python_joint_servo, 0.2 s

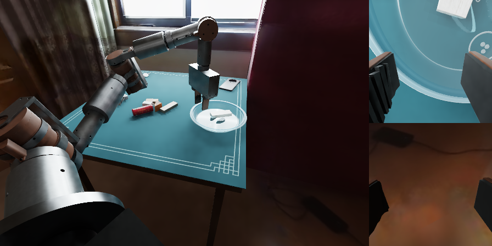R joints -102 78 112 -98 24 45 -11, 652 -465 -364, 73 -1 -69, 1 -100 3, 72. L joints -16 48 -5 -78 -100 106 -29, 656 410 73, 0 0 -100, -38 -93 -1, 47. Torso joints 155. Base. Head 41 37. Camera 133 49 439, 61 53 -59, 65 -76 -1
right.servo_j([-1.782, 1.362, 1.955, -1.713, 0.416, 0.787, -0.197])
right.gripper.move(0.072)
left.servo_j([-0.282, 0.843, -0.079, -1.363, -1.742, 1.851, -0.499])
left.gripper.move(0.047)
torso.move(0.155)
base.move(0.000, 0.000, 0.000)
head.move(0.709, 0.649)

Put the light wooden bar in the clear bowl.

left.servo_j([-0.282, 0.819, -0.080, -1.366, -1.743, 1.857, -0.509])
left.gripper.move(0.048)
head.move(0.707, 0.647)
